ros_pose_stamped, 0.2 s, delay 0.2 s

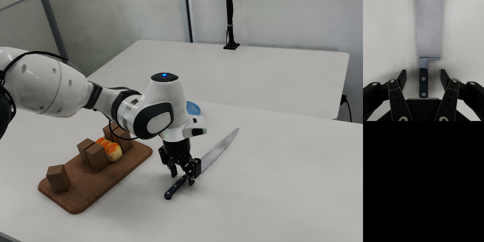R 589 -153 14, 0 -1 -100, -14 -99 1, 65. Camera -18 -619 738, 67 49 -56, 51 -85 -12
pose: {position: {x: 0.5887, y: -0.1528, z: 0.0136}, orientation: {x: 0.998, y: -0.070, z: -0.001, w: 0.004}}
gripper: {position: 0.0649}

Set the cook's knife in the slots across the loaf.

pose: {position: {x: 0.5892, y: -0.1529, z: 0.0132}, orientation: {x: 0.998, y: -0.071, z: 0.001, w: 0.002}}
gripper: {position: 0.0614}
